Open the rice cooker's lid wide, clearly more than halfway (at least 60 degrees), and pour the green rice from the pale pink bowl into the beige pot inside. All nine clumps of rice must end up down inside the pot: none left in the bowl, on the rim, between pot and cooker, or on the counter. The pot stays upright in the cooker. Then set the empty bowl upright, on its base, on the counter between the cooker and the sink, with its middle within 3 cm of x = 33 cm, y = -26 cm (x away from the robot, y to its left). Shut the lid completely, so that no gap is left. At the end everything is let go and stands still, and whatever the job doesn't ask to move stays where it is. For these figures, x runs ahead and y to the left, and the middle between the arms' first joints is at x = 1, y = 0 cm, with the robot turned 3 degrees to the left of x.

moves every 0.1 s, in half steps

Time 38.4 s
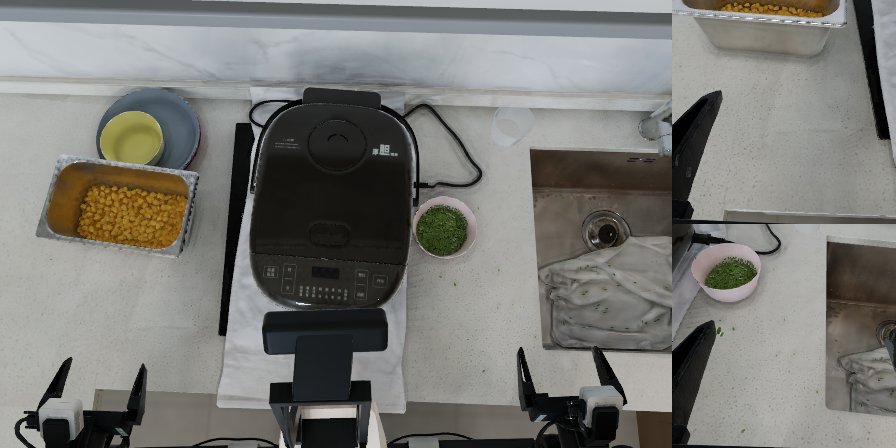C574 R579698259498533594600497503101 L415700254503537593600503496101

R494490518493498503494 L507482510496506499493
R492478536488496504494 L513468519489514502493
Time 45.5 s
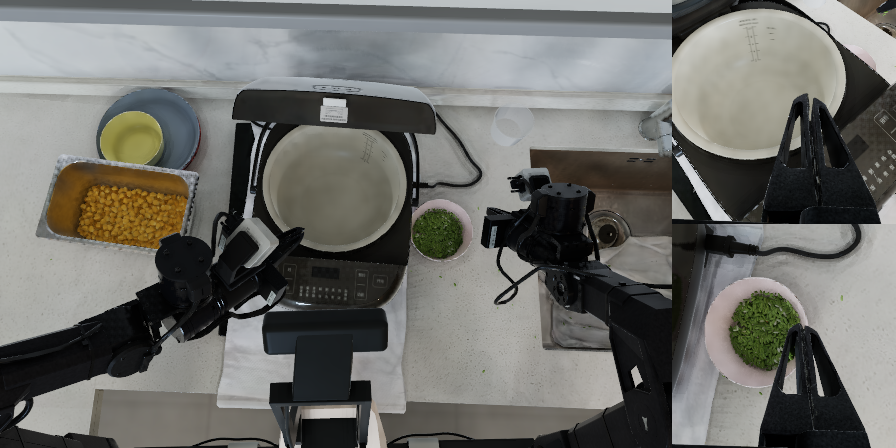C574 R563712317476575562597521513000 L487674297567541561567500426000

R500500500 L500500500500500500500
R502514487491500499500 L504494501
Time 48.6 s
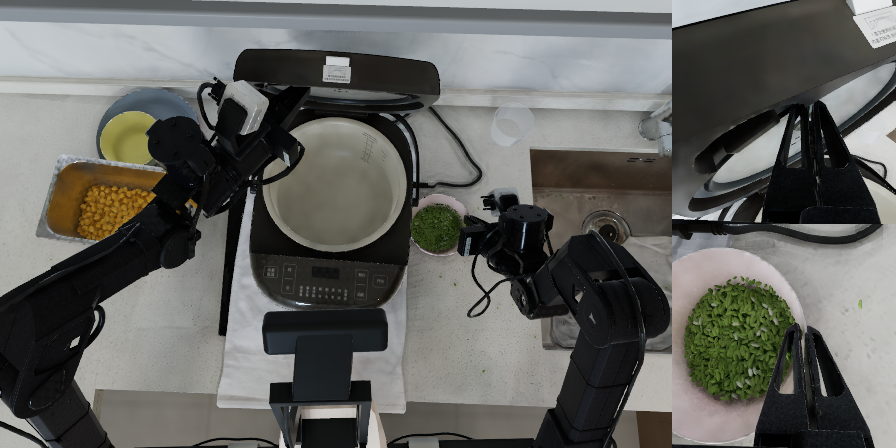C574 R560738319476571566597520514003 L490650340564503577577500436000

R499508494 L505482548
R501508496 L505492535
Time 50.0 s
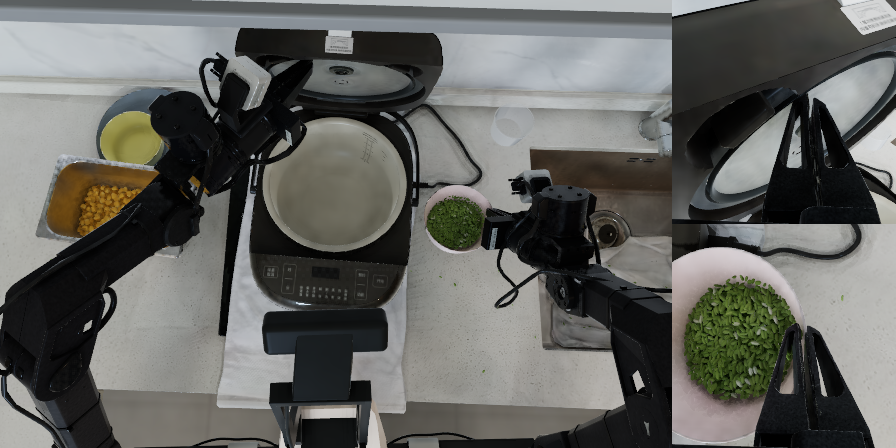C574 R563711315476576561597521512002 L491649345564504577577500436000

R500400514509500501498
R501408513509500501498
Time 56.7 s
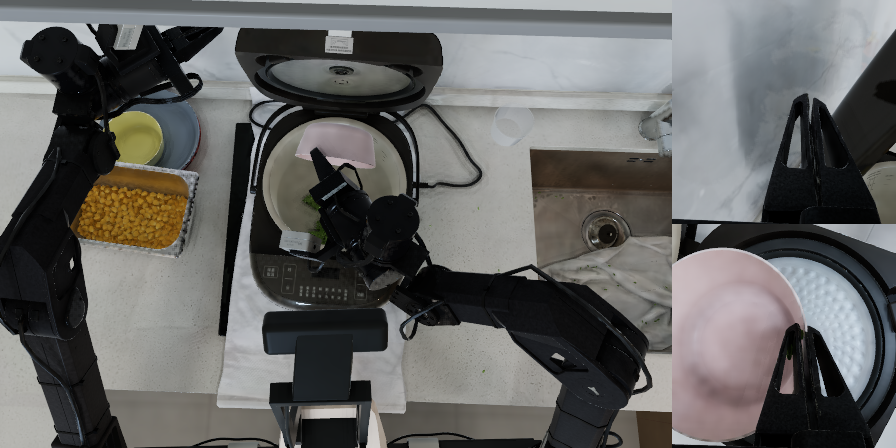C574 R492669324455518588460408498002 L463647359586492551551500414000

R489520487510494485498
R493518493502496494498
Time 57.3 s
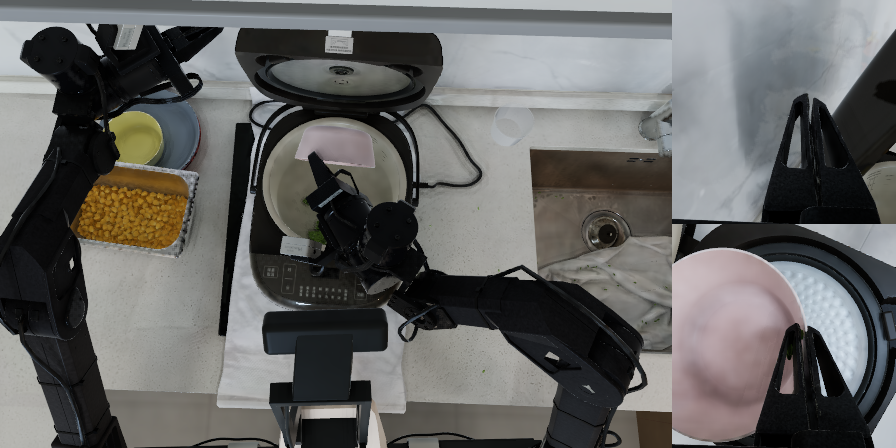C574 R491671323455517587456410495002 L463647359586492551551500414000

R497510498
R498506496
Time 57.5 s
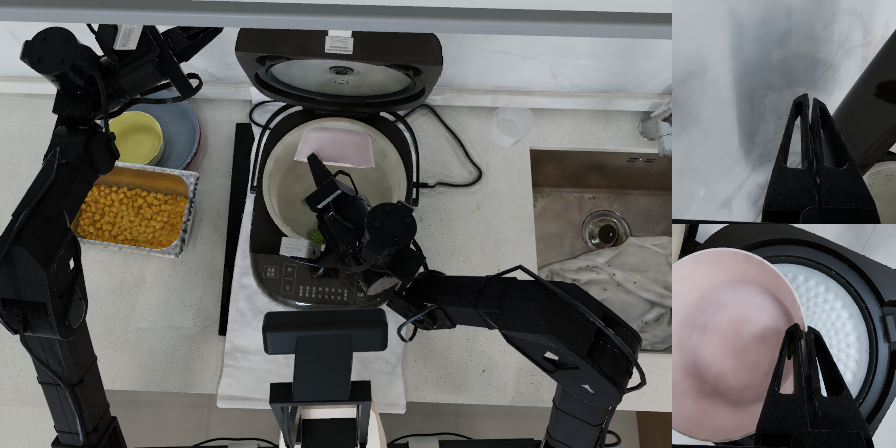C574 R491671323454517587456410495002 L463647359586492551551500414000

R500504497
hold
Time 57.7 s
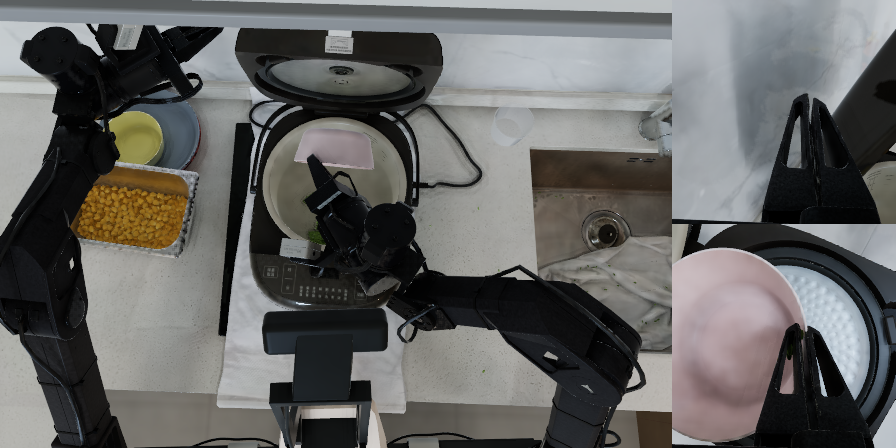C574 R491672322454518587456410495002 L463647359586492551551500414000

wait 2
R523498499494506508498
R547494496486512517498
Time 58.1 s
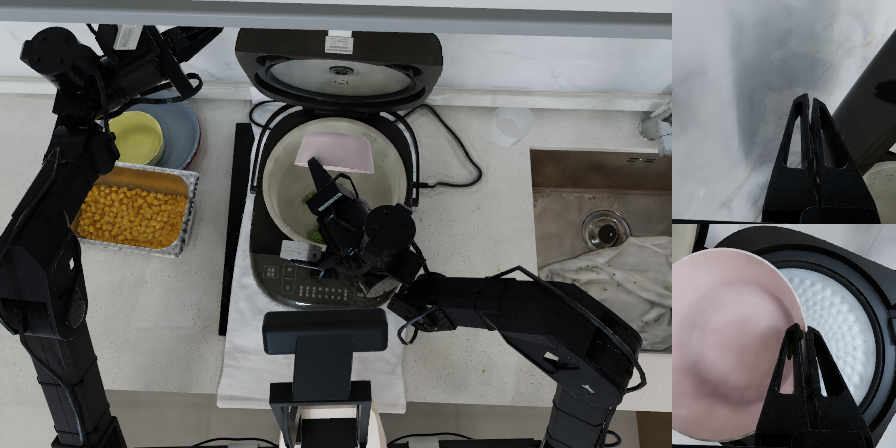C574 R492674321455520587458409499002 L463647359586492551551500414000

R570488495483518524498
R584474499483522527498
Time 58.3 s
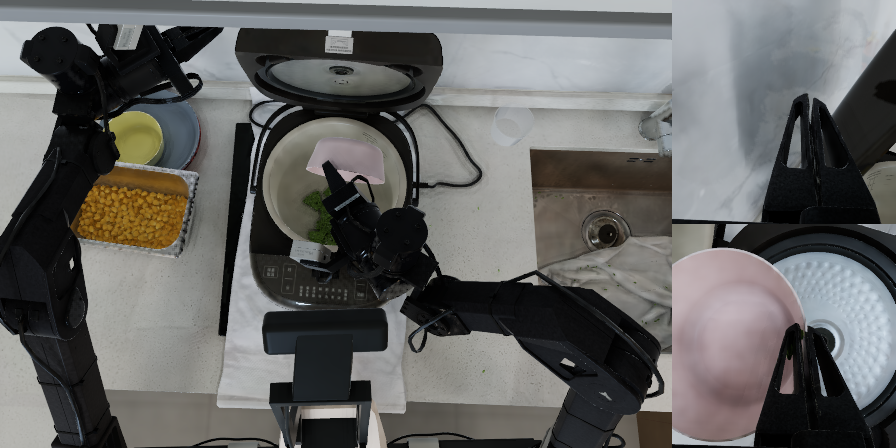C574 R498673321458523588466406508002 L463647359586492551551500414000

R559476500490514517498
R559476500490514517498
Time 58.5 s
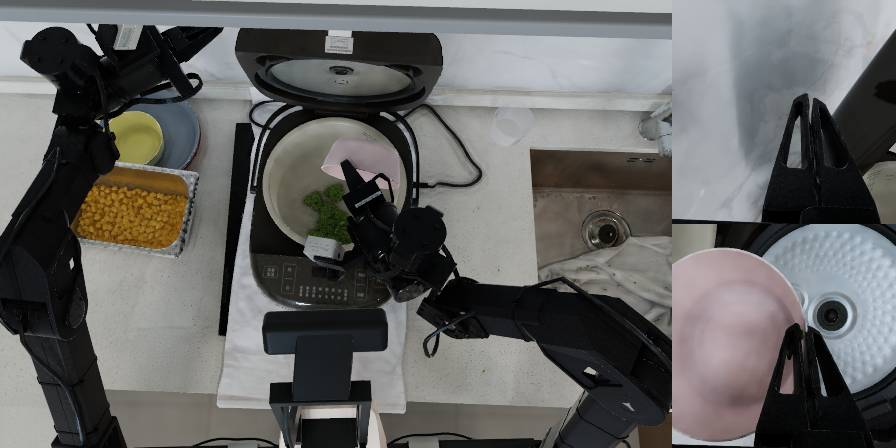C574 R503672320460524589473405514002 L463647359586492551551500414000

R570482498484518526498
R557486499490514517498
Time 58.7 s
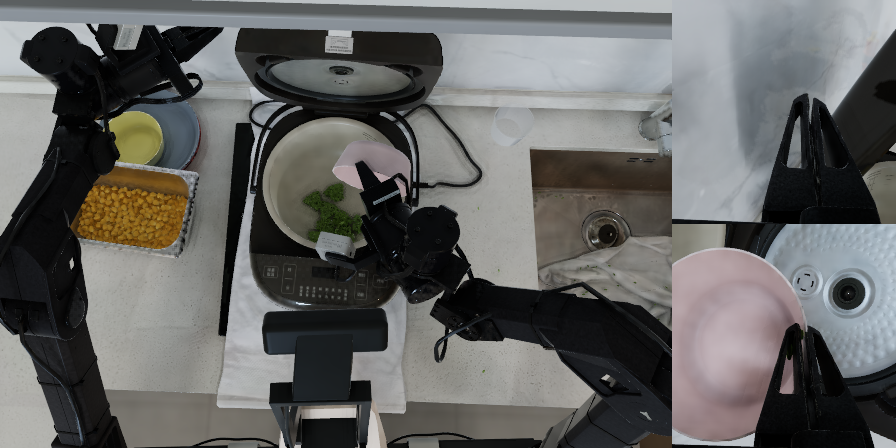C574 R508672320463527589480404521002 L463647359586492551551500414000

R560480498490516517498
R571484496484518526498
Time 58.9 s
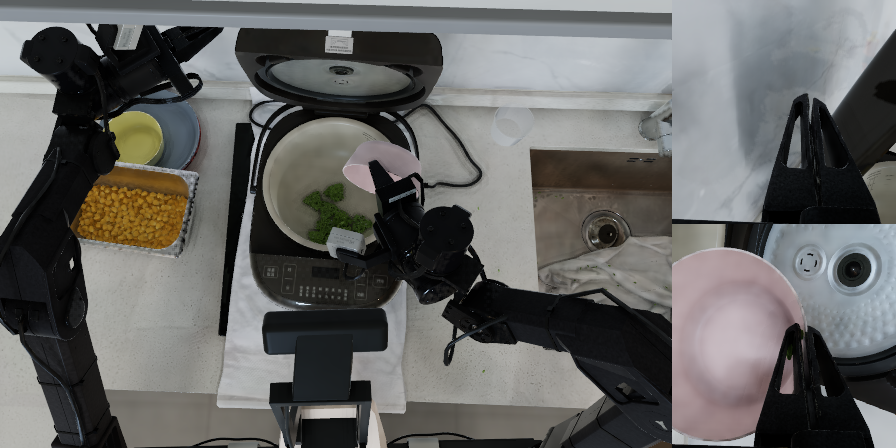C574 R513671320466529589488404527002 L463647359586492551551500414000

R557486499490514515498
R561482497491514516498
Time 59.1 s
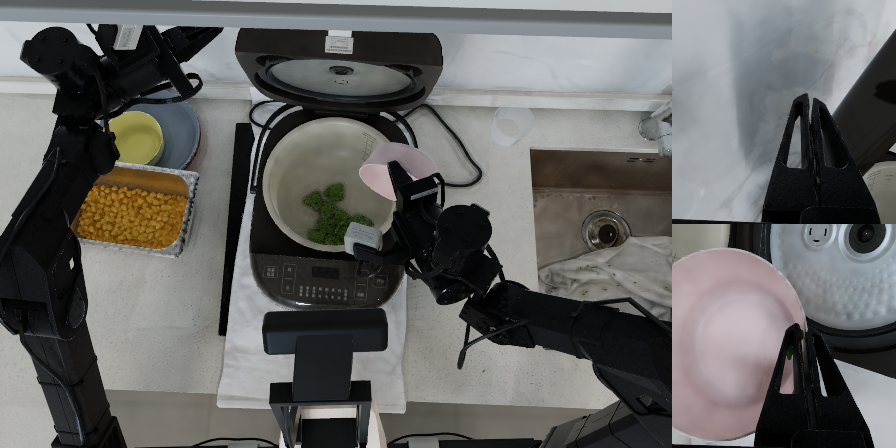C574 R519671320468531590494405531002 L463647359586492551551500414000

R571488494484518526498
R557488496490514517498
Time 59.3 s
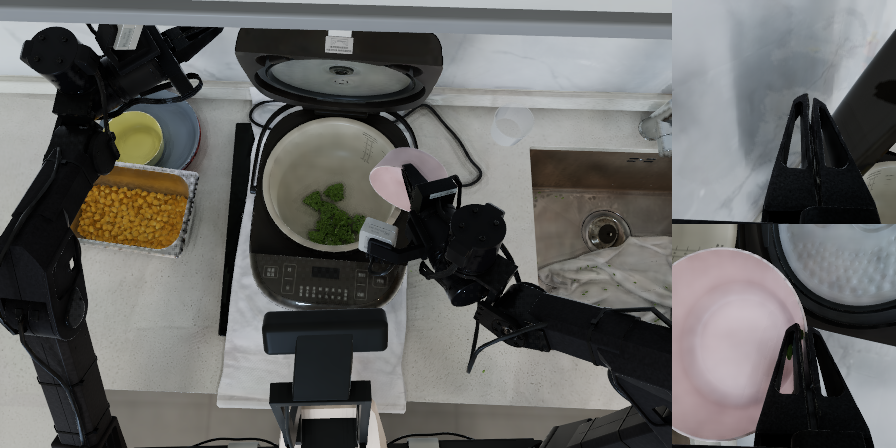C574 R524671319471534589503407537002 L463647359586492551551500414000

R558484497491514516498
R568494494485518524498
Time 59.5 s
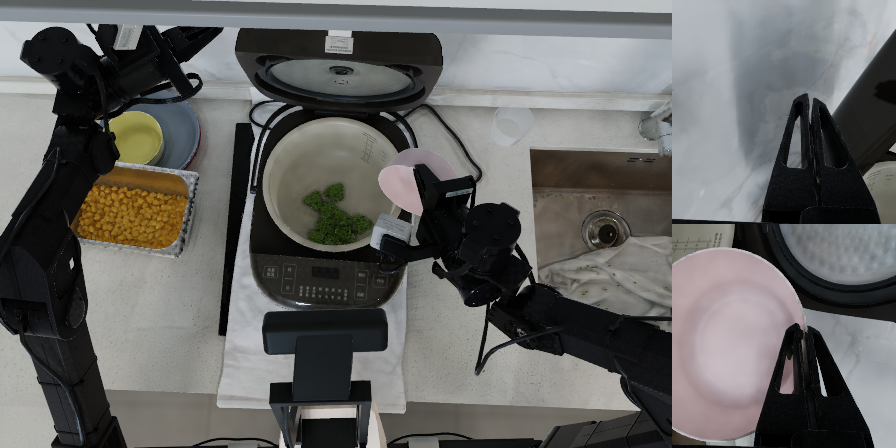C574 R529671318472537589511410541002 L463647359586492551551500414000

R560494496490514517498
R561492494490514517498
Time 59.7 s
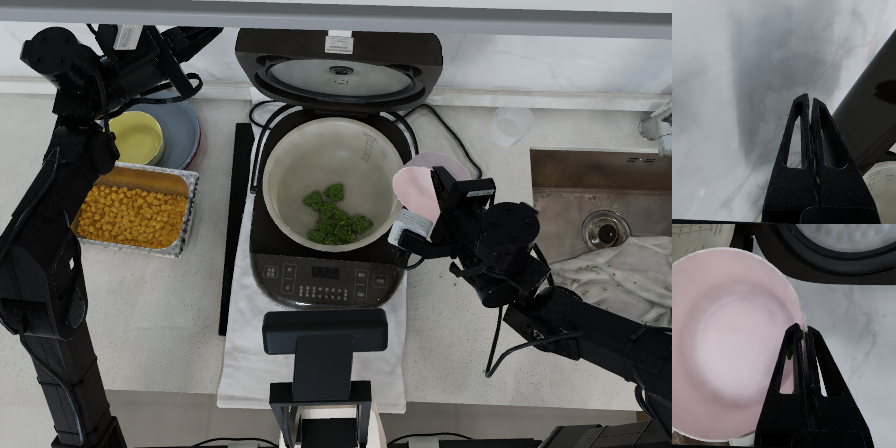C574 R534671318473539588518412544002 L463647359586492551551500414000

R570498491485518524498
R561498494490516515498
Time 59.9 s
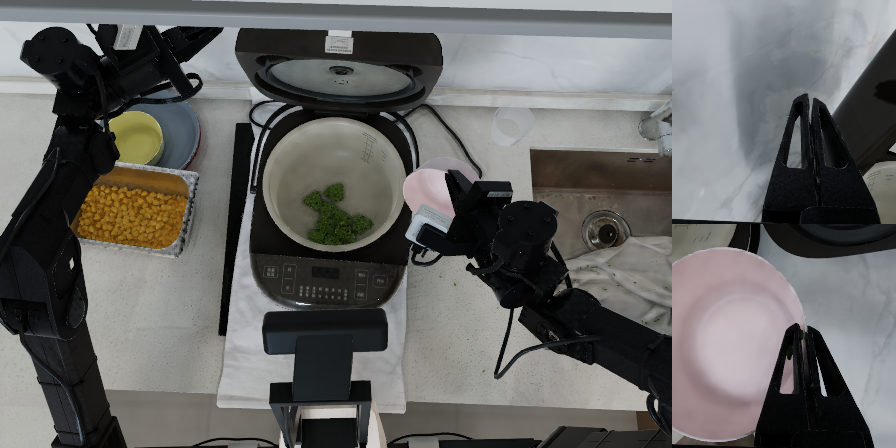C574 R540672317475543587527417548002 L463647359586492551551500414000

R562496492491516516498
R569502490485518524498
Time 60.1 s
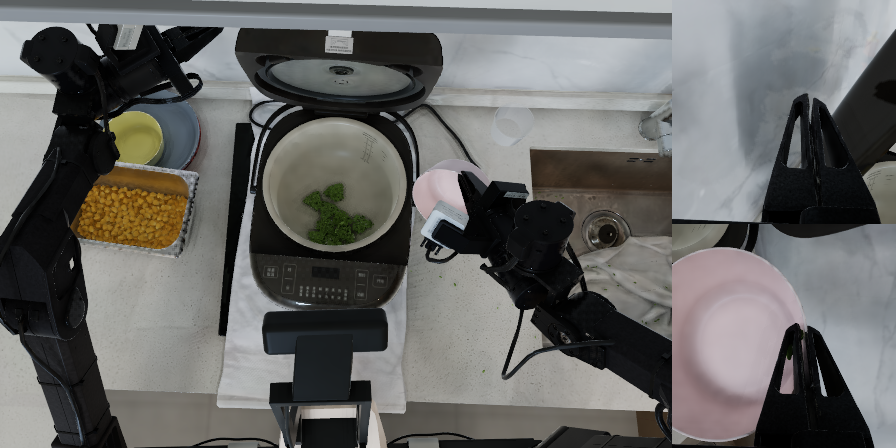C574 R545673316476545586535421551002 L463647359586492551551500414000

R562502492488516516498
R563500494488516516498 L523496506
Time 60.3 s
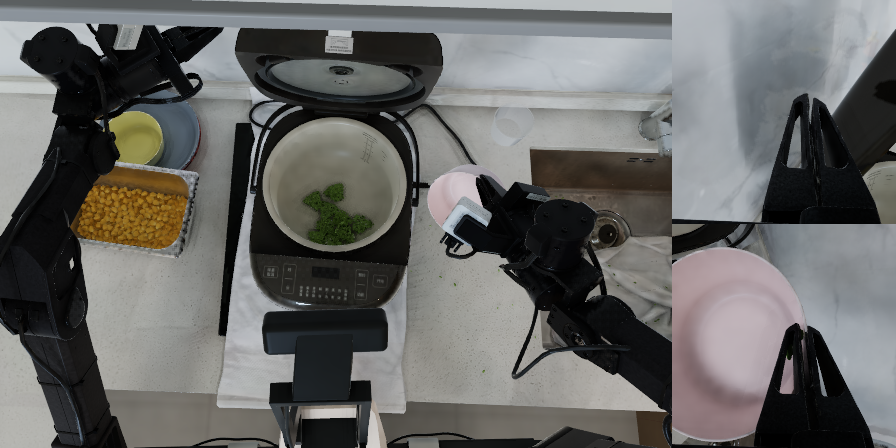C574 R550674315477548585542426553002 L463647360585492552552500414000

R569508490484518523498 L544494511
R556504493490516515498 L539496508
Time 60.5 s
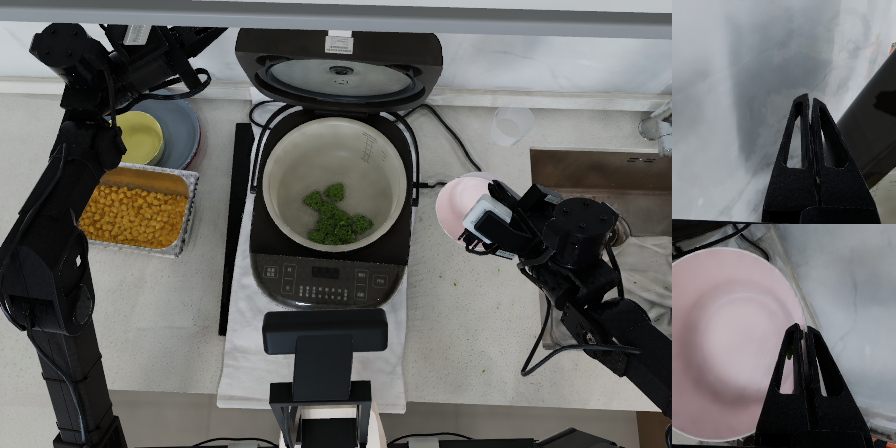C574 R556676314478552583549433555002 L466646361585492551552500414000

R552508493491518516498 L549494503
R551522490485518524498 L565492505499500502500
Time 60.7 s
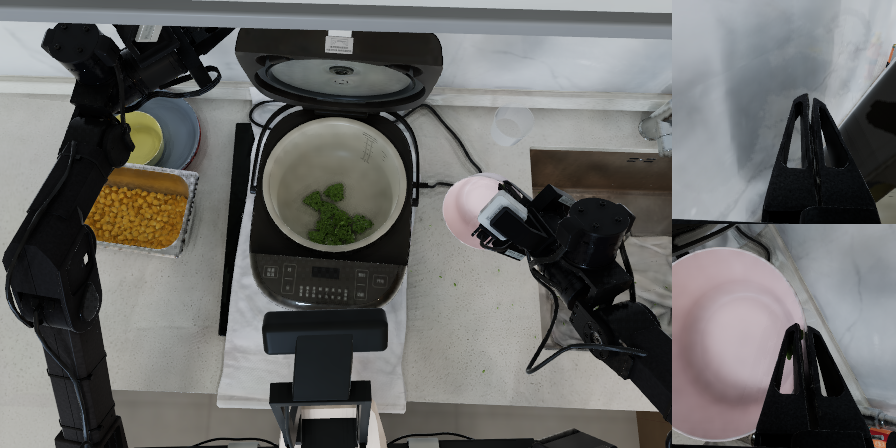C574 R559677314477553582557439556002 L470646362585493552552500415000

R545520492488516514498 L554492499
R539524493490514510498 L526498467493504507500
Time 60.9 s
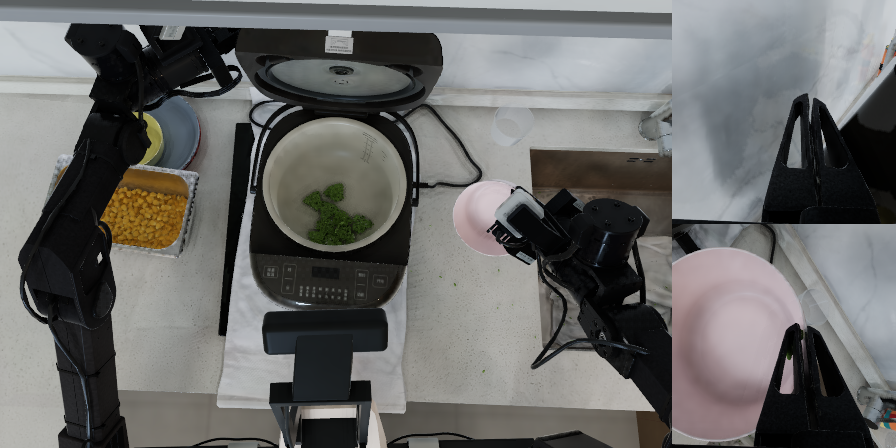C574 R563680313478556580562445556002 L476646361586494551551500414000

R533530492488514516498 L503506441490502515500
R536536491486516517498 L501500430488504516500
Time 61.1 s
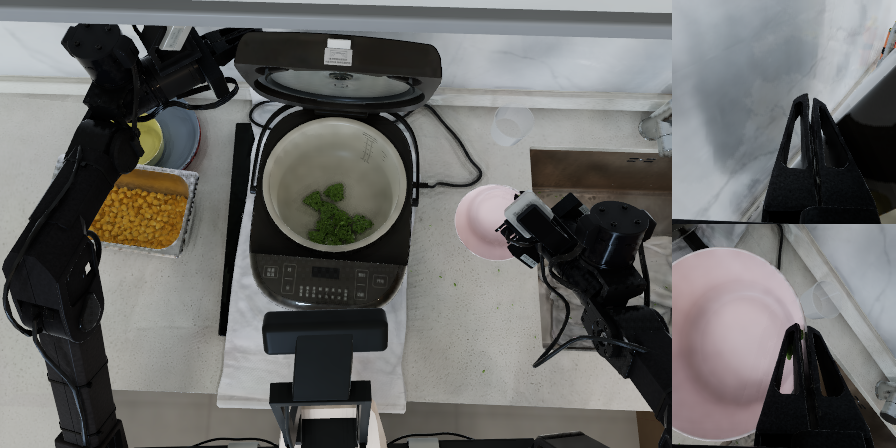C574 R566682312478558578568451555002 L475647356586501552552500414000

R530542492486516517498 L504502425488504516500
R526550491484516518498 L504514422486502520500
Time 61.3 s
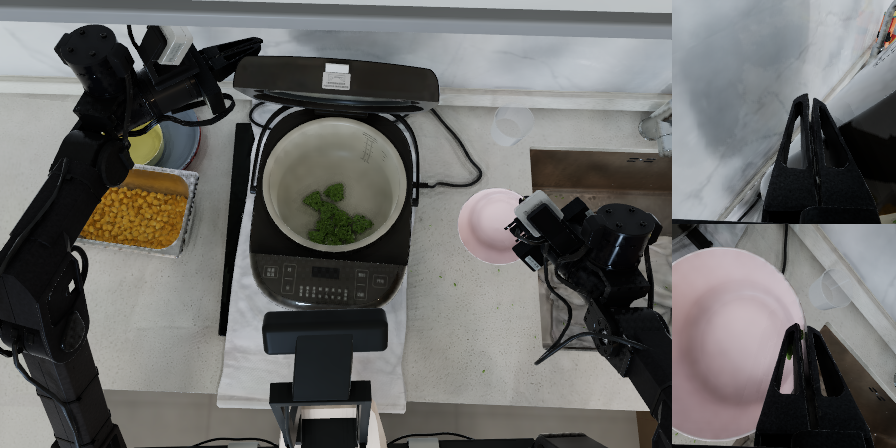C574 R568686311478560577573458554002 L474648350585509551551501414000

R523556489486514517498 L506518423484502518500
R521558491486516517498 L507520424484504518500
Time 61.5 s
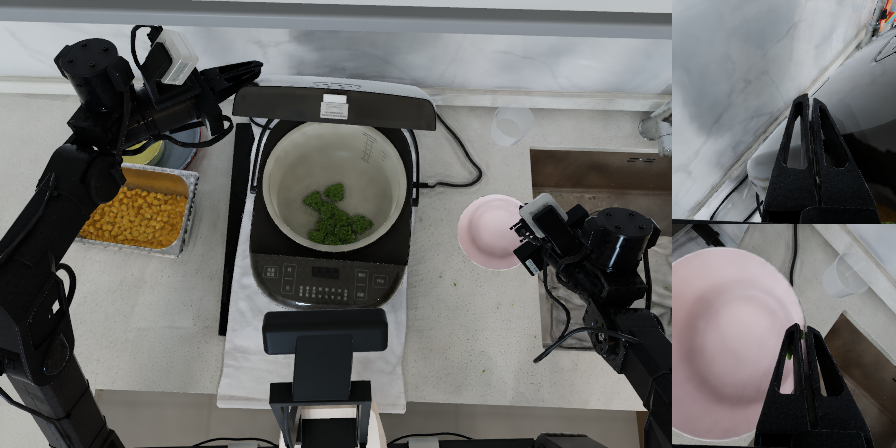C574 R570691310477562575578466552002 L475650343585517550551500414000

R521562491483516517498 L506528426485502521500
R519560491483514517498 L506530429486502520500
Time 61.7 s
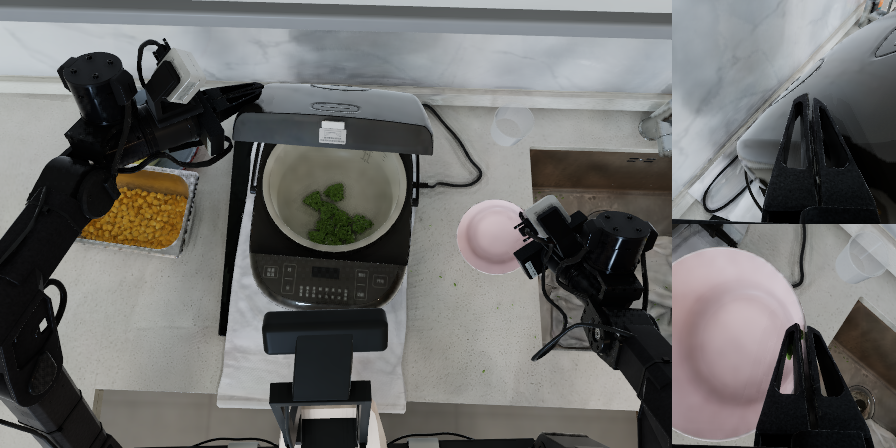C574 R571696309477564573583474550002 L475653337583525550551501414000

R520562489483514517498 L508536430486504520500
R520562489483516520498 L507542431485502521500
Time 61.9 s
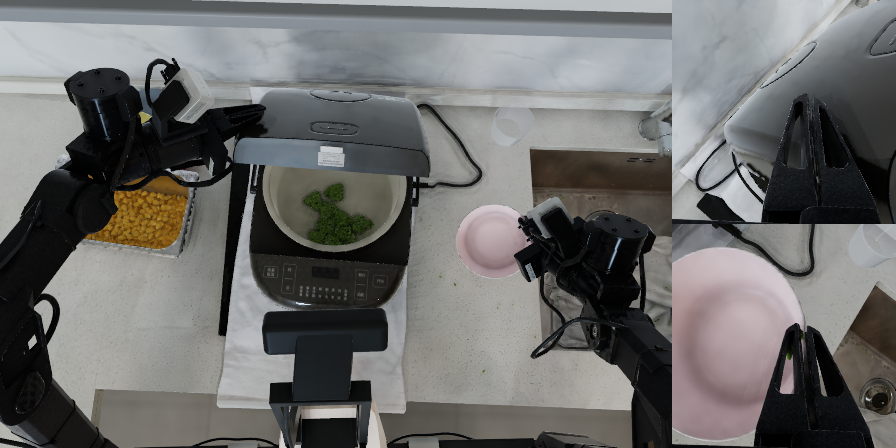C574 R573702308475566571586482547002 L475656331581533548551501414000

R518560488484516518498 L506542436485502521500
R517560490483514517498 L505546437485502521500
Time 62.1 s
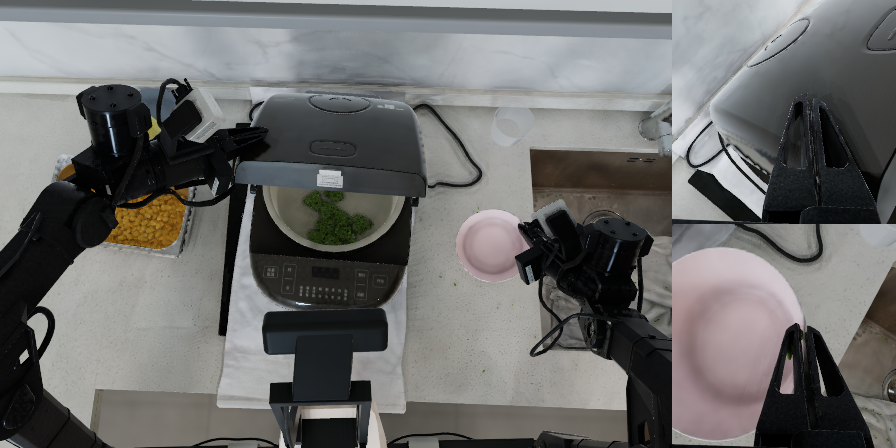C574 R574707307474568569589490544002 L475661325578541547551501414000

R517560490482514519498 L504552439485502521500
R517556490483514517498 L506552440485502521500
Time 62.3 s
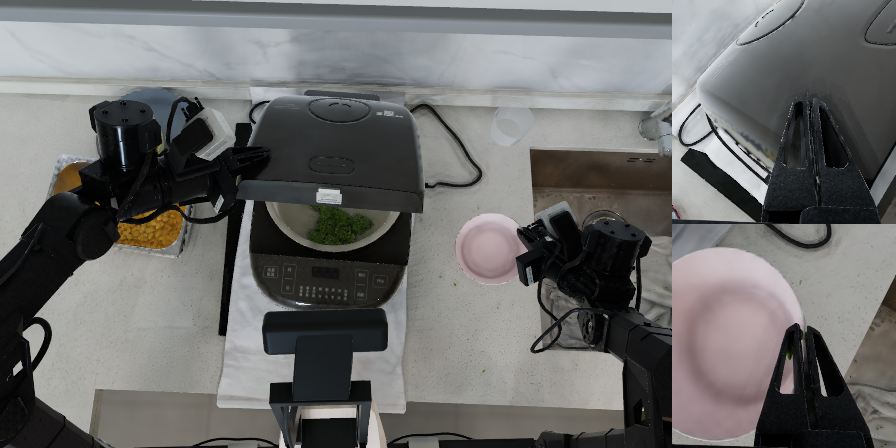C574 R575712306473570566592498540002 L476666320575549545551501414000

R514556490484514516498 L505556445486502520500
R514554490486514517498 L503562448486504520500
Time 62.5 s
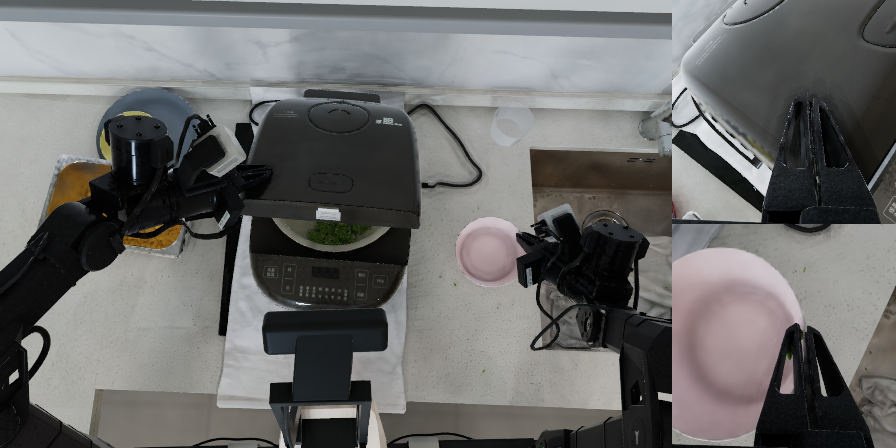C574 R576716305471571564593505536002 L476670316571555543551501414000

R513552492486512517498 L502564452487502518500
R513564489485510514498 L502564455486502517500
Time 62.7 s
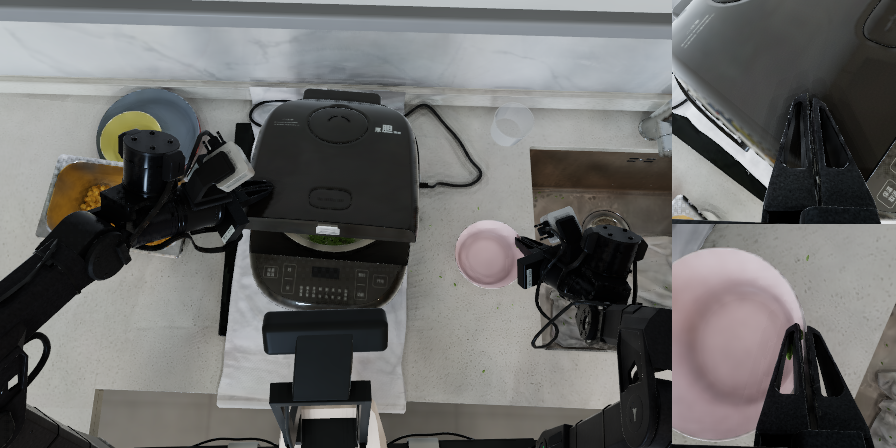C574 R577721305469572562594511533002 L476676312568561541551501414000

R511576491486510512498 L503568458486502517500
R509572487487508511498 L502556467490500515500
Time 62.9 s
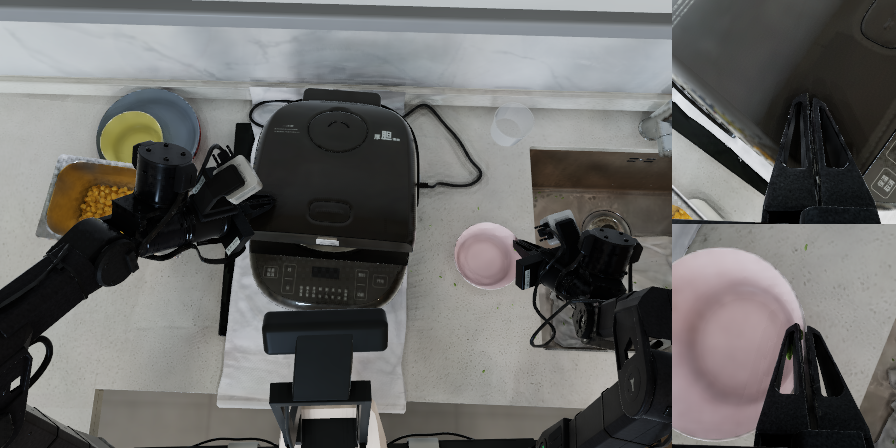C574 R578727304468572561594516530002 L476682309565566539551501414000

R506562487489506509498 L502562470491500513500
R504554491491506506498 L501568471492500511500
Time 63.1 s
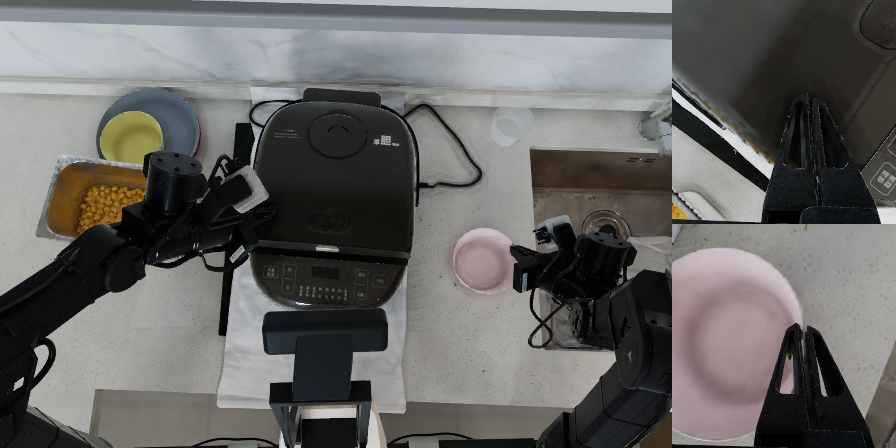C574 R578732303467573560594519528002 L476686308562568538551502414000

R503546495495504504498 L501570474491498509500
R501542496 L501566478493498507500
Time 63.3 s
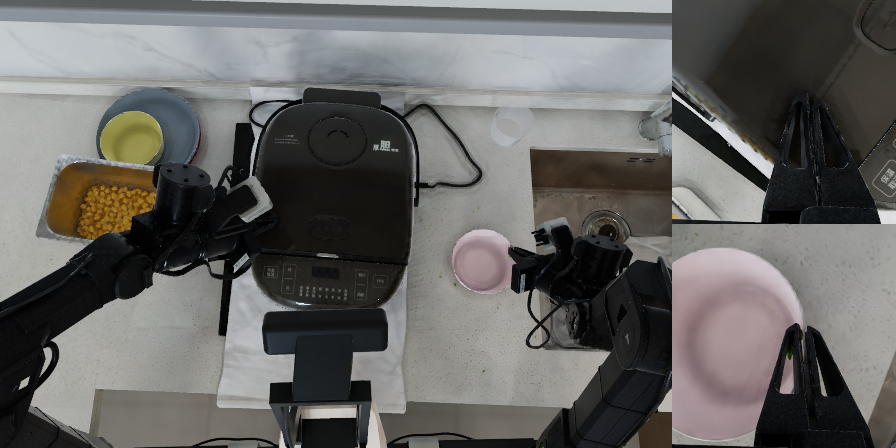C574 R578735303467573560594520527002 L476692306561570538552501415000

R501528496 L500558486494500505500
R501514496 L500552490495500504500
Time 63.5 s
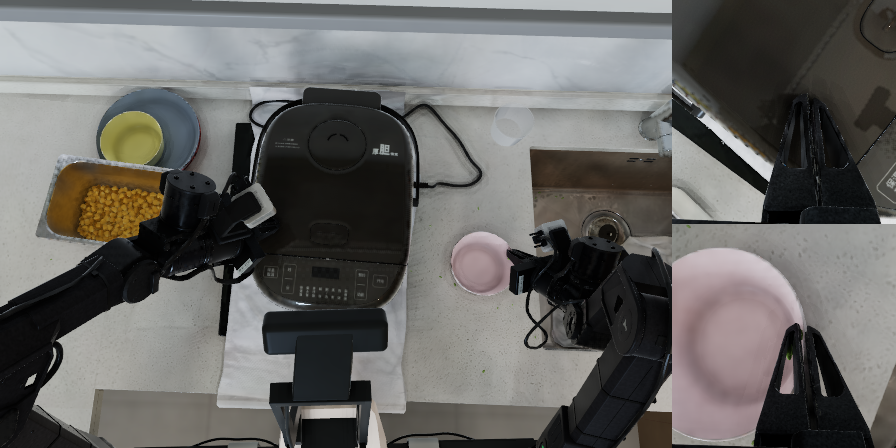C574 R578738303467574559594520527002 L476695306561570538552501415000

R501504498497502500518 L499536492
R501502498498502499518 L496530488492502504500
